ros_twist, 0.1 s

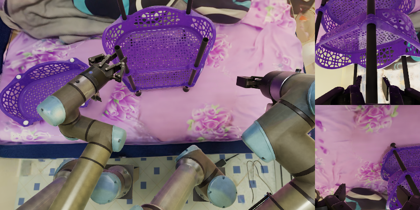R 373 -294 457, 50 -2 -87, 3 100 -1, 88. L 470 167 417, 79 -46 -41, 50 87 0, 39. Camera 121 1 1034, 27 3 -96, 2 -100 -3

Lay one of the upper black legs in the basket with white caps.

right_twist: {linear: {x: 0.000, y: 0.000, z: 0.000}, angular: {x: 0.00, y: 0.00, z: 0.00}}
right_gripper: {position: 0.088}
left_twist: {linear: {x: -0.003, y: 0.003, z: 0.002}, angular: {x: 0.01, y: 0.02, z: 0.00}}
left_gripper: {position: 0.000}
